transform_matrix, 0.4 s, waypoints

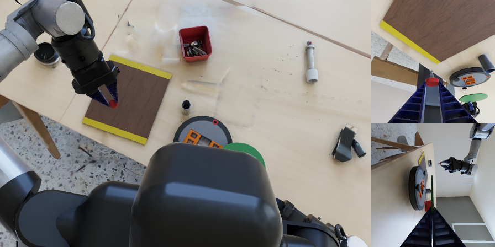R 126 -181 102, 43 90 -7, 8 4 100, 4. L 309 239 141, -37 -29 -88, 62 -79 0, 23. Camera 92 -1 983, 21 3 -98, 14 -99 0
right matrix: -0.897 0.078 0.434 0.126 0.438 0.039 0.898 -0.181 0.054 0.996 -0.069 0.102; gripper: 0.004
left matrix: 0.695 0.617 -0.368 0.309 0.543 -0.787 -0.292 0.239 -0.470 0.003 -0.883 0.141; gripper: 0.023

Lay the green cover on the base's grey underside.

right matrix: -0.981 0.064 0.185 0.203 0.189 0.048 0.981 -0.154 0.054 0.997 -0.060 0.102; gripper: 0.000
left gripper: 0.000
